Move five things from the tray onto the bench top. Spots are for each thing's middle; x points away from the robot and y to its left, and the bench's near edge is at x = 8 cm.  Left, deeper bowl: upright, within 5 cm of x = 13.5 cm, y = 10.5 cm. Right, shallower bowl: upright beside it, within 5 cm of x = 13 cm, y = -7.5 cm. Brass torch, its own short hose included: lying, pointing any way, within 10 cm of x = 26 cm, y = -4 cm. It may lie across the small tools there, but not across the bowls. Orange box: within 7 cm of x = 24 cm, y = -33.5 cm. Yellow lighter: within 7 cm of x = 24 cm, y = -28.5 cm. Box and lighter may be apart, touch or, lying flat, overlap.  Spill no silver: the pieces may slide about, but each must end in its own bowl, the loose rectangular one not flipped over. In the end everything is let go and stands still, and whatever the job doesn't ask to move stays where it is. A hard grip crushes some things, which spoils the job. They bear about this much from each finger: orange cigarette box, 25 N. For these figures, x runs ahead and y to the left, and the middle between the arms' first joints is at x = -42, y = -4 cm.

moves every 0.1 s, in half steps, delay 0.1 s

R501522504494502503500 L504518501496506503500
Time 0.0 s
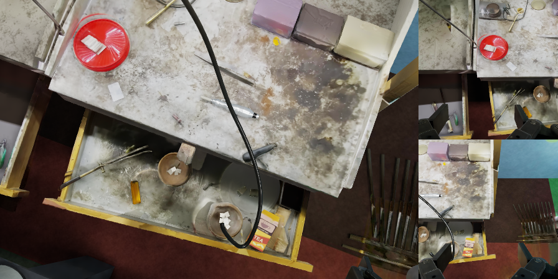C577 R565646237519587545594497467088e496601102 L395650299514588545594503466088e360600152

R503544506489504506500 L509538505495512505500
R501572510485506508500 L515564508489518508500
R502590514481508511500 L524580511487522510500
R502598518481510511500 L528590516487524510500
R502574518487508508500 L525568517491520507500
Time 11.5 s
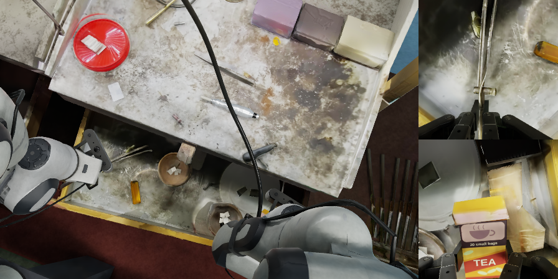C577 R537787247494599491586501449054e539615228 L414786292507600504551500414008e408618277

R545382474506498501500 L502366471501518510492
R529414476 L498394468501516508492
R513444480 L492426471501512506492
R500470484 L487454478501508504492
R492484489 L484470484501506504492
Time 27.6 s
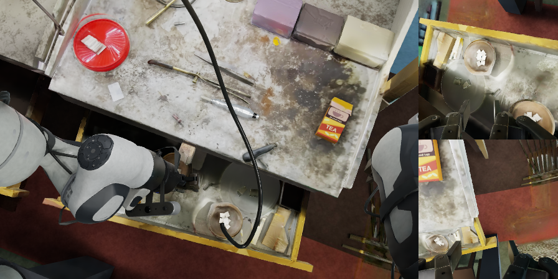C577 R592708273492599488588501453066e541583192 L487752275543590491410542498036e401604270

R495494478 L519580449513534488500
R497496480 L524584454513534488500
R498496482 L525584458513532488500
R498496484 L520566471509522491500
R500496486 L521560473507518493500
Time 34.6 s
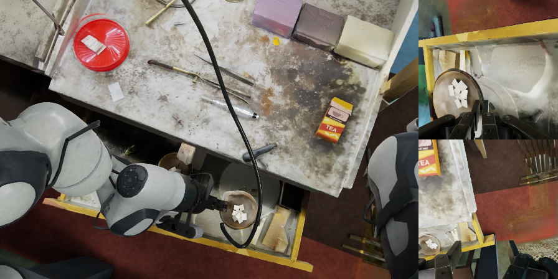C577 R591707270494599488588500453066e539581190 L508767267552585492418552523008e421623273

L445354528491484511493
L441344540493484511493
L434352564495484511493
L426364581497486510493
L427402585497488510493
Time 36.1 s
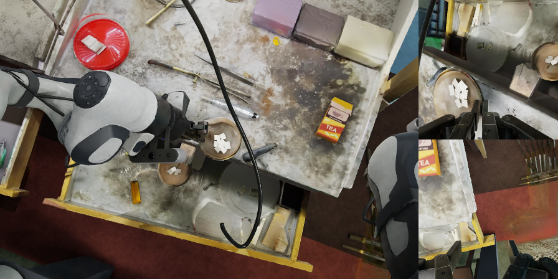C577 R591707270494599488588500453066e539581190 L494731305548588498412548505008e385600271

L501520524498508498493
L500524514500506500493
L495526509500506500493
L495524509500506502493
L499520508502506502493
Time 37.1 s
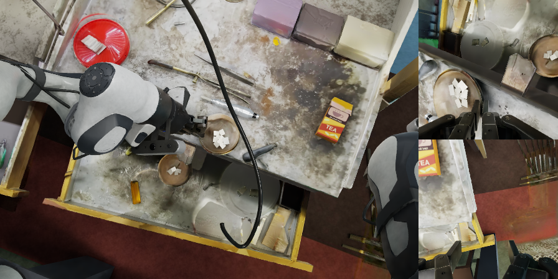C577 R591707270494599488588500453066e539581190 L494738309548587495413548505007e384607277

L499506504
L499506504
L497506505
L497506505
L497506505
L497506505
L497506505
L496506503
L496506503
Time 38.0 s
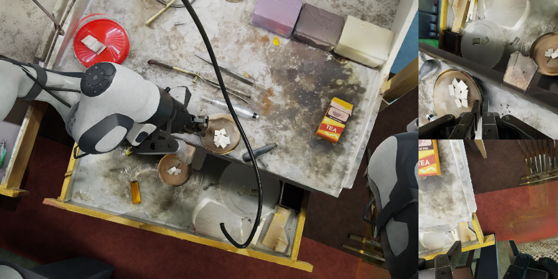C577 R591707270494599488588500453066e539581189 L494738310548587495413549507007e384608277

L496506501
L494506501
L494506499
L494506499
L494502499
L494500499
L494500499500500500525
L494500499500500500525
L494500499500500500525
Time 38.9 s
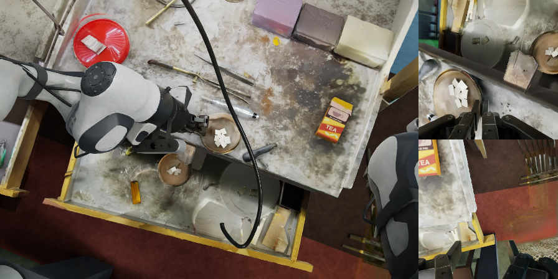C577 R591707270494599488588500453066e539581189 L494738310549587496413549508014e384608278

L496498499500500500511
L498496498
L498496498
L498496498
L498496498
L498496498
L498496498
L498496498
L488478500
L476460499
L450450487500490500500
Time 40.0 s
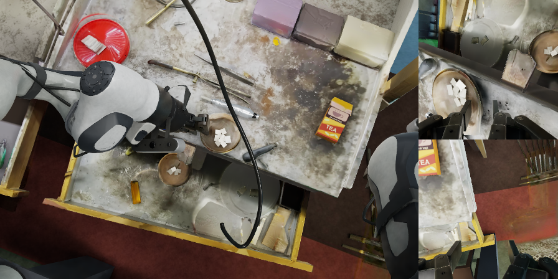C577 R591707270494599488588500453066e539581189 L494737311549587496413549508032e383608277

L424452472500482502500
L416462465501478504500
L409486452503472508500
L406508446506468511500
L403524443506464513500
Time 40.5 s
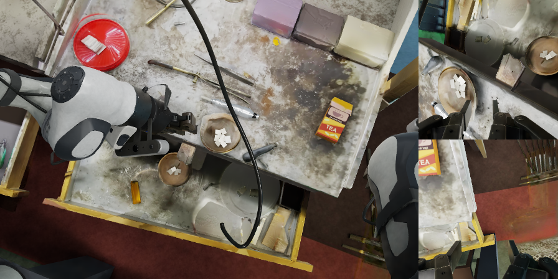C577 R591707270494599488588500453066e539581189 L485732308553585500415553500032e377603274

L424518458506472513500
L429522467508476515500
L430526477508482517500
L422538478509482519500
L433530481506484517500
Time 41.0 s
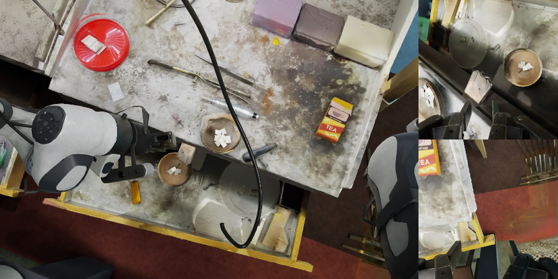C577 R591707270494599488588500453066e539581189 L473741300548587508413549491032e386597268

L439536480504490516500
L443544482504496516500
L439558484502500516500
L450552487502500514500
L459566483502502512500
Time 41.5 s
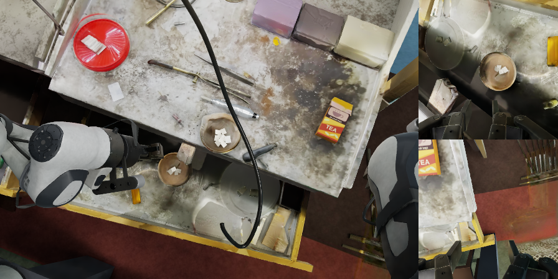C577 R591707270494599488588500453066e539581189 L464750296540591510410541490032e394598268

L469578480499504510500
L471588480499506510500
L478576487499506508500
L488572498501504506500
L497564506501502506500
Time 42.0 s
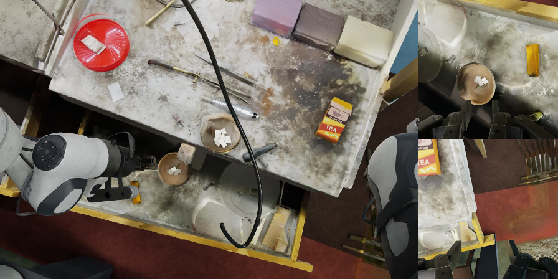C577 R591707270494599488588500453066e539581189 L458762291536593507407536493032e400605272

L501556510
L504550512503502506500
L502542512
L500532512
L500526512
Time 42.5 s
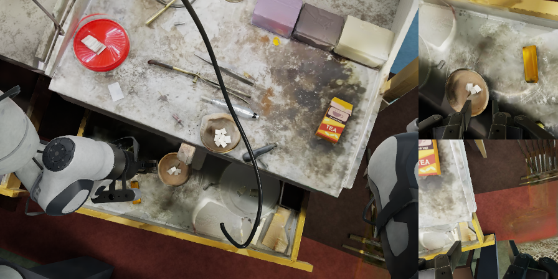C577 R591707270494599488588500453066e539581189 L458771290535594505406535496032e403613276

L500524512
L500524514
L502526514
L502526514
L500520514
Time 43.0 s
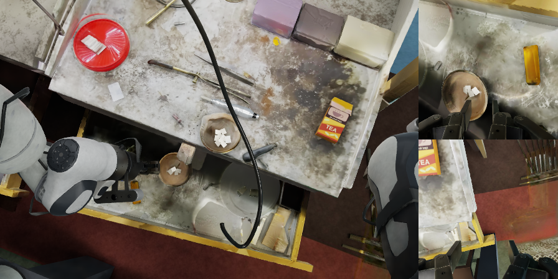C577 R591707270494599488588500453066e539581189 L459774290535594505406535496032e405616277

L498516512
L496510513
L494508513
L494506513
L494506513
L496506513
L496506513
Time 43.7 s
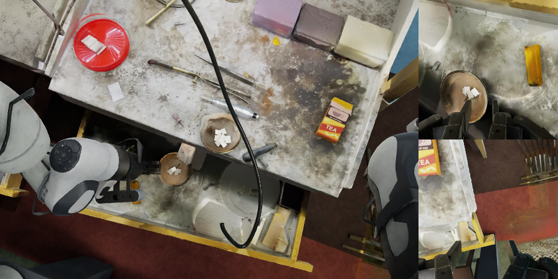C577 R591707270494599488588500453066e539581189 L459776290535594505406535496032e406617278

L497504508
L497504508
L497504506
L495504509
L497504506
L497504506
L497504506e502502500
L497504506
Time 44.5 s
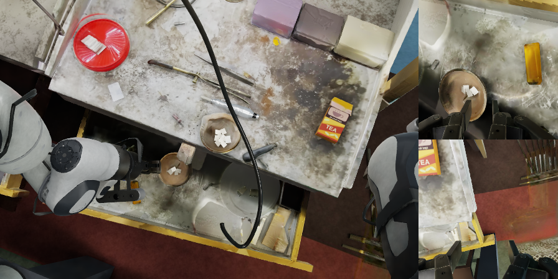C577 R591707270494599488588500453066e539581189 L459776291534594506406535496032e407617278

L499502504
hold
hold
hold
hold
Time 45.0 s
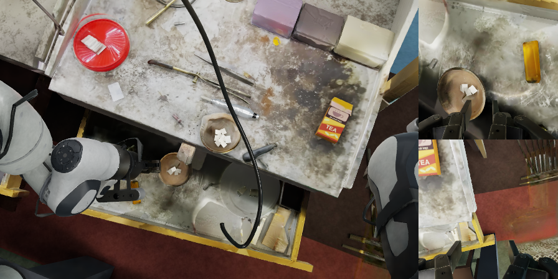C577 R591707270494599488588500453066e539581189 L459776291534594507406534496032e407618278

hold
hold
hold
hold
hold
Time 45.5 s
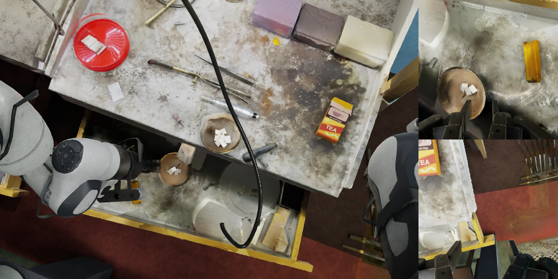C577 R591707270494599488588500453066e539581189 L459776292533594507406534495032e407618278

L504518501
L510534501
L519554503
L527568504
L527564506
L523556507
L515536508
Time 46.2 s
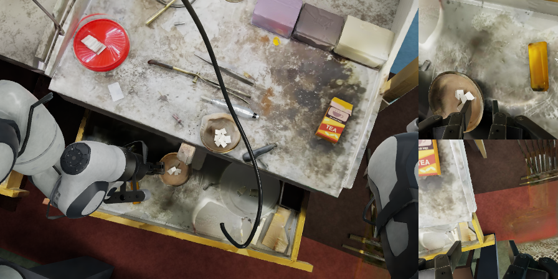C577 R591707270494599488588500453066e539581189 L461784291534594506406534495032e409625280

L508520511
L501508510502500502468
L497502510502500502468
L497500508502502502471
L497500506502502502488
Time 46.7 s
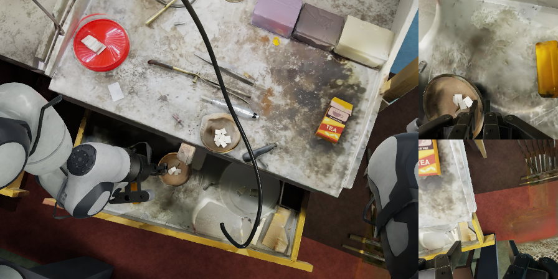C577 R591707270494599488588500453066e539581189 L463788291535594506406535495011e411630281

L497500505501502504491
L497500505501502504491
L497500505501502504491
L497500505
L497500505
L497500505
L497500505
L494480503
L494458503
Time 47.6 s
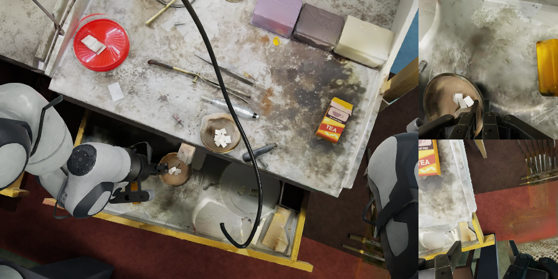C577 R591707270494599488588500453066e539581189 L463788292534594507406535495009e410629281

L473430478493508507491
L453402452487518510491
L427378423480526513491
L432390433483522510491
L415386427482524513491
L413374443483524510491
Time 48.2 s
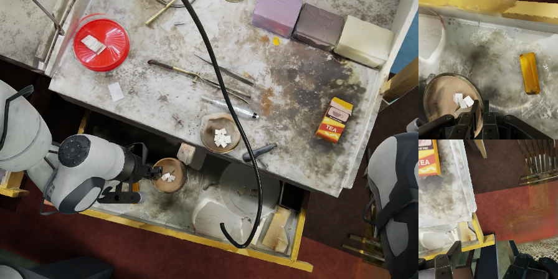C577 R591707270494599488588500453066e539581189 L458777286531595497405531501009e402616278

L417358455483526510491
L429342500489518508491
L434338535497512508491
L446346562503506508491
L457360572507502507491
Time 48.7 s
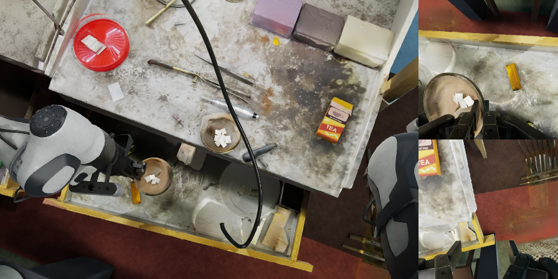C577 R591707270494599488588500453066e539581189 L451753285528595485405530508009e378598269

L471376583509498507491
L484388593509494505491e452456432
L493410598509494505491e468474458
L497428599508492503491
L499442597506492503491
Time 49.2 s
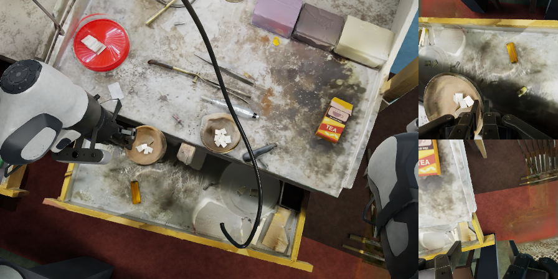C577 R591707270494599488588500453066e539581189 L449732301529595489405530508009e365589258

L499460567505492503491
L504474570505492503491
L507484578504488501491
L509490582504488499491
L511508579504488499491
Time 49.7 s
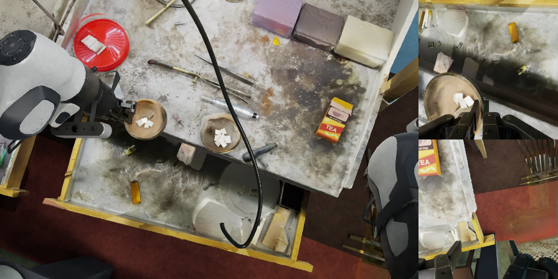C577 R591707270494599488588500453066e539581189 L450726315530595495405530506009e365589258

L512520571504488497491
L510530561502490498491
L509526547502492498491
L509526535502492498491
L506526527504494497491
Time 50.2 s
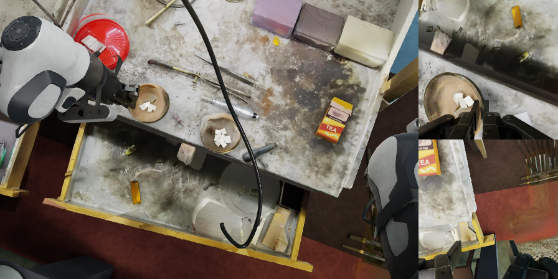C577 R591707270494599488588500453066e539581189 L451730325531595497405531502009e366593263

L505524522504494499491
L503522520
L503520520
L503518520
L503518520
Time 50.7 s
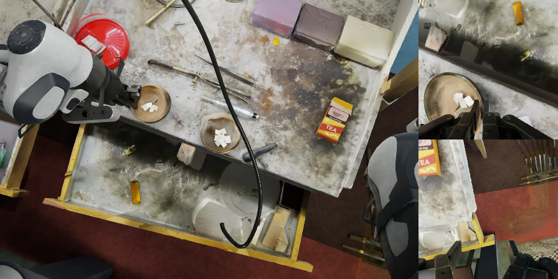C577 R591707270494599488588500453066e539581189 L451734326531595498405531501009e367596266

L502516518
L502510518
L502506518
L502502518
L502500516
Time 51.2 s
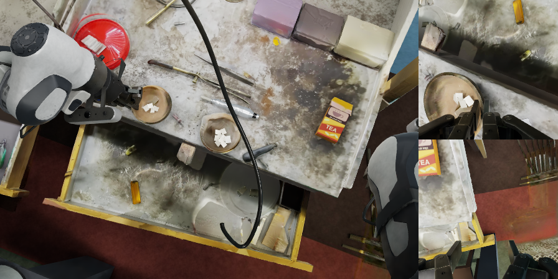C577 R591707270494599488588500453066e539581189 L451736326531595498405531501009e368597268

L502500516
L500500516
L500500516
L500500516
L500500516
L500500516
L500502514
L501502510
L503502506
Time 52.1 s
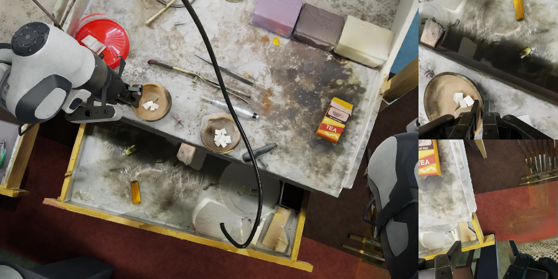C577 R591707270494599488588500453066e539581189 L451736327531595499405531500009e367597268

hold
hold
hold
hold
L500502500500500500523
L500502500500500500523
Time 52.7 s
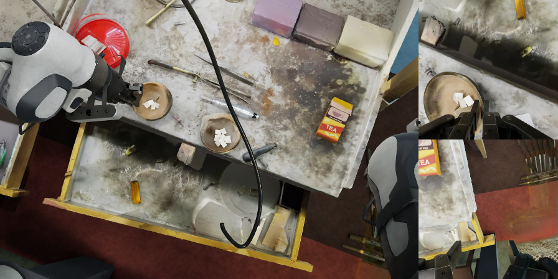C577 R591707270494599488588500453066e539581189 L452736328531595500405531500009e367598269

L500502498500500500523
L500500498500500500511
L498500498
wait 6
L492478499
L484456498
L476446471495494497500
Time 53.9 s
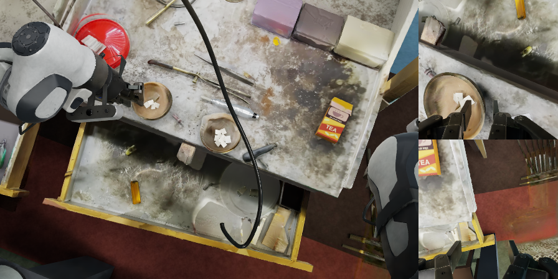C577 R591707270494599488588500453066e539581189 L452736328532595500405532500032e367598268

L466444440491486495500
L460458427490486497500
L459492407490484501500
L464520400492484503500
L475538394492480503500
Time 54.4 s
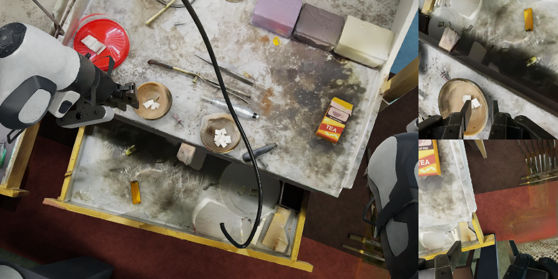C577 R591707270494599488588500453066e539581189 L450730322538593498408538492032e360595264

L480532414495484505500
L477540422497484508512
L474544431500486512512
L474552427500484516511
L475540439502488516500
